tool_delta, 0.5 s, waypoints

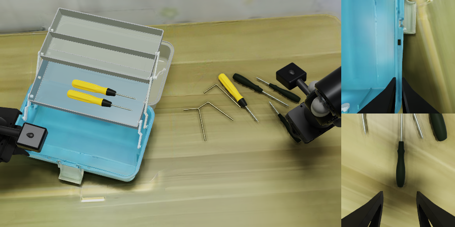R 271 813 309, -4 100 8, 85 -1 53, 40. L -290 808 256, 32 94 -9, -25 -1 -97, 7. Camera 879, 0 92 38, 100 0 0

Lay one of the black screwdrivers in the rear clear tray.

R502499518499500500501 L500500500500500500493
